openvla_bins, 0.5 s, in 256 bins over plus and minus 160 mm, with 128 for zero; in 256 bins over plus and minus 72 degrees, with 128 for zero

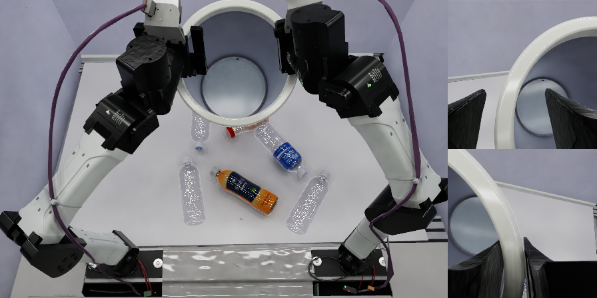R 133 -214 682, -13 -67 73, 97 -24 -4, 19. L -82 -218 665, 16 -85 50, 99 11 -13, 69. Camera 945, 0 -49 -87

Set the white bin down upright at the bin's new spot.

140 130 131 128 129 128 0 117 171 79 139 130 128 255
